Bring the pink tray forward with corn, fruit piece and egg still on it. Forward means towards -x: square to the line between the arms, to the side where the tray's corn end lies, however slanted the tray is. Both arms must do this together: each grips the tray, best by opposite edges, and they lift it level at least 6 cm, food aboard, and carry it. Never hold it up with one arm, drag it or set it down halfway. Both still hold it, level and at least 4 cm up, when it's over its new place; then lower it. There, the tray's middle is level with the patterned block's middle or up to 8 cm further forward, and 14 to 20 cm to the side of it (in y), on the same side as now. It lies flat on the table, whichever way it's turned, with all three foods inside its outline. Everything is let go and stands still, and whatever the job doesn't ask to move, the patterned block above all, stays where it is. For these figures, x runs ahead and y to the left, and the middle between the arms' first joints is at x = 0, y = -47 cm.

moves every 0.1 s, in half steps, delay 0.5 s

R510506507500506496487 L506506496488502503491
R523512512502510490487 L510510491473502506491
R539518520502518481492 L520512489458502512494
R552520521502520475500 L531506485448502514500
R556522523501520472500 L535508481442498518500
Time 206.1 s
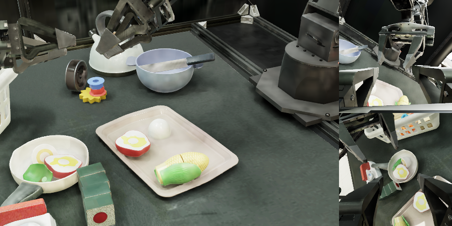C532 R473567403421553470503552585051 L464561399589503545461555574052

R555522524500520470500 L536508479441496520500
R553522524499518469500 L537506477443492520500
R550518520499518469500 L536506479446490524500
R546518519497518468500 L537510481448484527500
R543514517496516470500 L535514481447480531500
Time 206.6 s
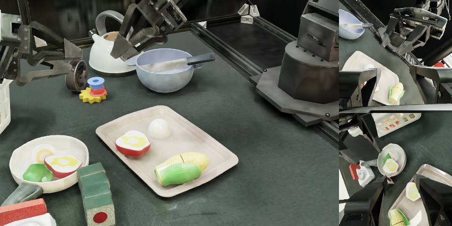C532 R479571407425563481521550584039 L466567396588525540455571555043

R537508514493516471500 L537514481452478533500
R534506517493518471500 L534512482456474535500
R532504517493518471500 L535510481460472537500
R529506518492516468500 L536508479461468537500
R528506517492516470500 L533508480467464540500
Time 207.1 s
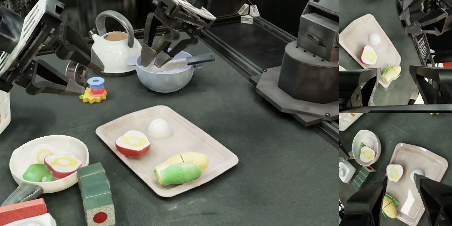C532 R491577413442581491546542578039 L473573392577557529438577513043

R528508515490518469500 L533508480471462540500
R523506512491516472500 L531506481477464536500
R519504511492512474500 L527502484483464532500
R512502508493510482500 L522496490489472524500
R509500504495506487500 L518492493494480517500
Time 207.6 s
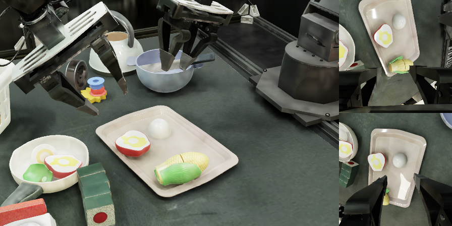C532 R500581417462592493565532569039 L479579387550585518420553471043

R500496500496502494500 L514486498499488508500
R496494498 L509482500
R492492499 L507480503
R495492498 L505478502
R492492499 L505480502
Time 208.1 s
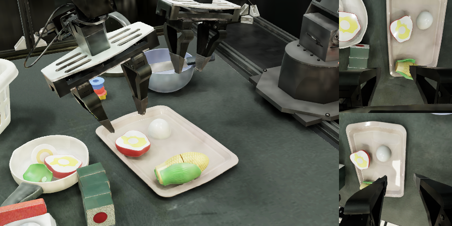C532 R506583420480598491578521559039 L484585383522597513421525444043

R494494499 L504484502
R496496500 L502484501
L503488499
L503488499
L501490498
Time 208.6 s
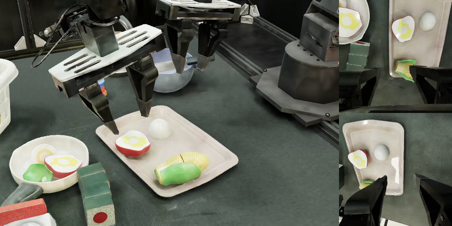C532 R506583420482598490579520558039 L485585383518598513423522440043

L500492500
hold
hold
hold
hold
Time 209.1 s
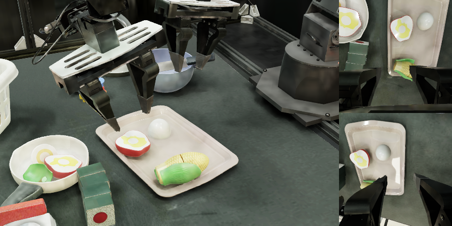C532 R506583420482598489579521558039 L485583383519597513423523440043

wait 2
R509522484 L498524505
R520542470 L496546509
R530564463 L495570511500502500500
R533574465 L492582512
R526580476 L492594514
R523584484502502496500 L492602514
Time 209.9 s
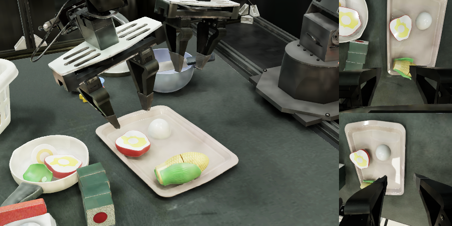C532 R506583420482598489579521558039 L485583383520597513423524440043

R517576492 L492594514
R514564498 L493580515
R512550499 L494564517
R509540500 L495554515
R510530498 L494546513
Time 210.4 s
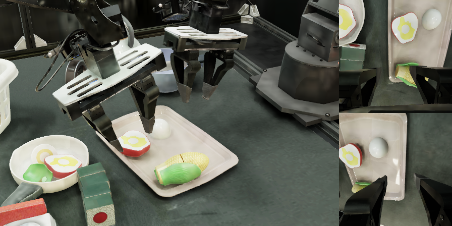C532 R509595413481598489578522558039 L486594383522597513423526442043

R511524500 L492544512
R513520501 L492538514
R513520501 L491538511
R513516501 L489532510
R513512501 L488528508
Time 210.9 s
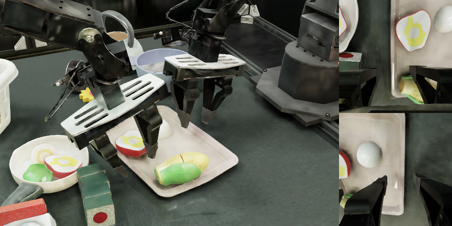C532 R508606412481598490579522558039 L486605384522597513423525442043

R514508502 L488524508
R515508500 L489524510
R514510502 L488524508
R514510502 L489524510
R515510500 L489526510
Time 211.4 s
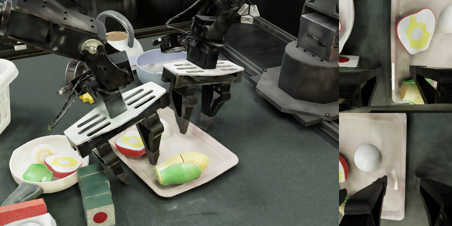C532 R508608412481598490579522558039 L487608385522597513423526442043

R514508502 L487524510
R511504500501500498486 L491518511498498505482
R507500499501500498486 L493512510498498505482
R507502499501500498478 L492514512500498504475
R507504499501500498485 L497508512501500503484
R505504498501500498480 L497510512499500502480
R505502498501500498487 L499508508499500502487
R503500497500500500492 L500506509500498500491
R503500497500500500492 L498508510499498502491
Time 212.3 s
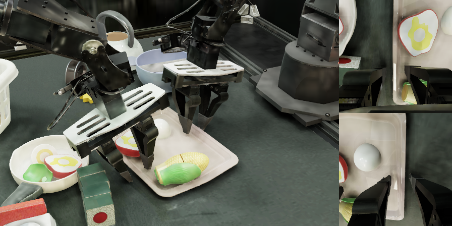C532 R508608412481598490579521558024 L486608385521597513423524441024

R504500495498500499492 L500504511500498500491
R504500495 L500504509
R502498495 L501500512
R501488494 L503488512
R497480492 L502478514
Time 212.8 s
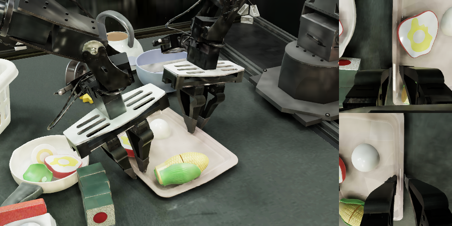C532 R508608412482598490579520558009 L486609385520597513423524442011

R499462493 L501460512
R499448493 L502440514
R496434494 L501426512
R496424494 L501418512
R494424493 L501420513
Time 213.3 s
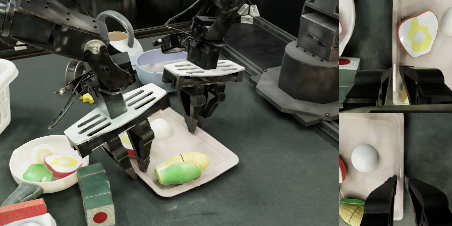C532 R509608412483598491579520558009 L486608385520597513422524442011

R497428492 L501422512
R503444484498502504492 L506438505501500498491
R511458476 L512452499501502498491
R529474456498508504492 L526468481502506496491
R543484443498510504492 L537480471502510496491
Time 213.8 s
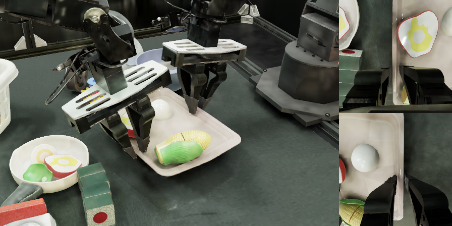C532 R509597412484598491580519558009 L487598385519597512422523442011

R563492423499514502492 L555488455500516496491
R571498414499516502492 L564492450502518496491
R571498414498516504492 L567494449502518496491
R568496416498516504492 L566492451502518496490
R553496431501512503492 L554490463502514496491
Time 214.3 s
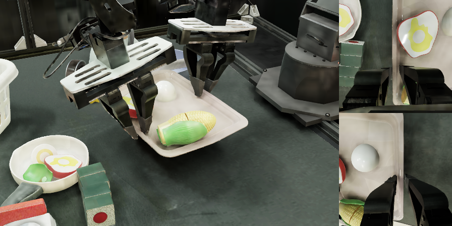C532 R512588408482598492582519554009 L488589382519598512420522445011

R536494444501510503492 L542488470502512496490
R517496468 L524490491502506496491
R501496487 L514490504
R493494497 L507492514
R492494499 L506488516
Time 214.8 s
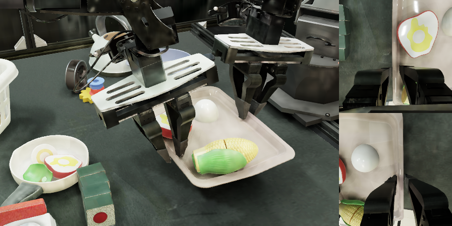C532 R528588390481598495589520541009 L501589368520598509413522457011

R490494498 L505490513
R490494498 L505490513
R490494498 L505490513
R493496497 L505490513
R490526498 L501520512
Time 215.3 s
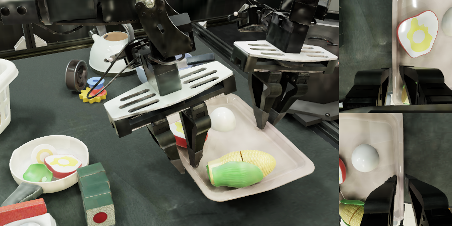C532 R532588385481598496590519538009 L504589364521598508411522460011

R490554498 L500550511
R488556501 L498554514
R488554503 L494548513
R488550503 L492542512
R488546503 L491542511
R489538504 L491530511
R489530504 L492524514
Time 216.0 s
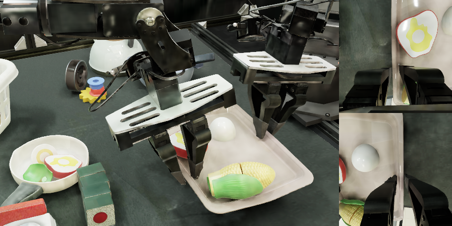C532 R532593385481598497590519539009 L505594363521597507411522461011

R490524507 L493516510
R492522507 L491514509
R493520506 L493512510
R494520508 L493512510
R494518508 L493510510
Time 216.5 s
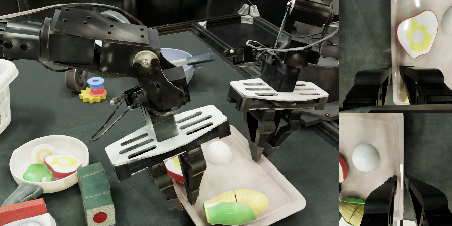C532 R531603385480598496590520539009 L504604363522597508411523462011

R497518507 L493510510
R497512507 L493506510
R496510509 L493506510
R497506507 L493508510
R496506509 L495506511
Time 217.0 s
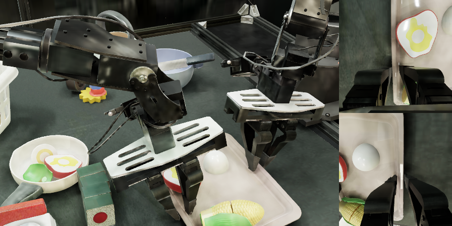C532 R531607385479598496590521539008 L503608363522597508411523462011

R497504507 L494506508
R497506507 L493506510
R497506507 L493506510
R497506507 L493508510
R497504507 L494506508
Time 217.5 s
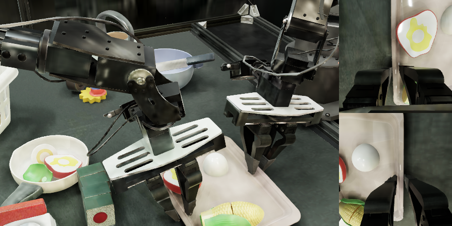C532 R531608385479598495590521539009 L503609363523597508411524462011

R498500505500500500518 L495500506499496502516
R498494504500500500518 L496496505501496503516
R499494506500500500514 L496494505499496502513
R499492506 L499494497
R501492507 L499490488
R501490507 L498488486
R503476508 L499472488
R506464507 L495460487
R507448508 L494436484
R510438507 L497418483
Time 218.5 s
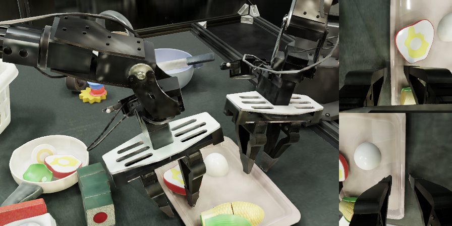C532 R530607384479598495590522539025 L503608365522597509411524460025

R512440508 L497416483
R511444505 L497422483
R509464504 L498446484
R506484505 L502464481
R505496504 L502478481
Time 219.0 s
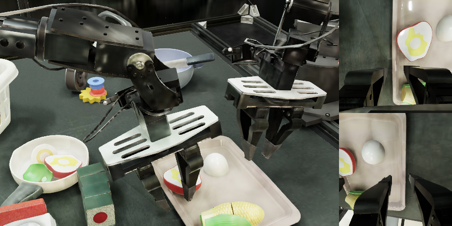C532 R531600385479598495590522538025 L501604365520598508411522460025

R504500502 L504478482
L502478481
R503502503 L502484486
L501492487
L500500491
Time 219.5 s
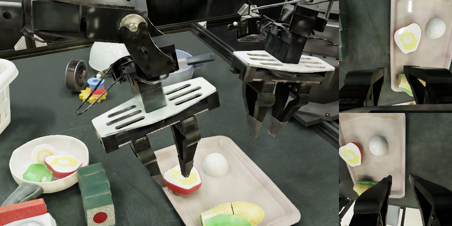C532 R532592385479598495590522538025 L500595365521597508411522459025

L500500496
L499502497
hold
hold
hold
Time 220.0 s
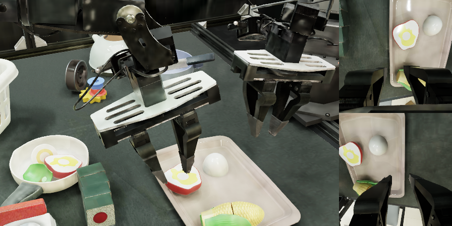C532 R532592385479598495590521538025 L500592364522597508412523460025

hold
hold
hold
hold
hold
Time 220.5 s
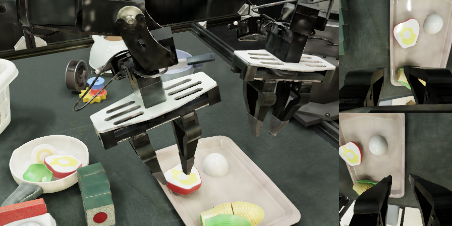C532 R532592385479598495590521538025 L500592364522597508411523460025

hold
hold
hold
hold
hold
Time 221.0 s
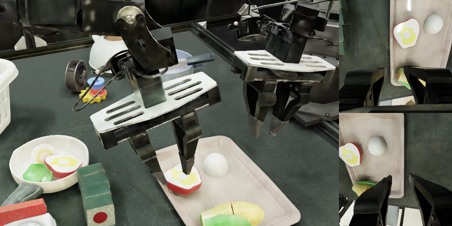C532 R532592386479598495590521538025 L500592364522597508411523460025

done
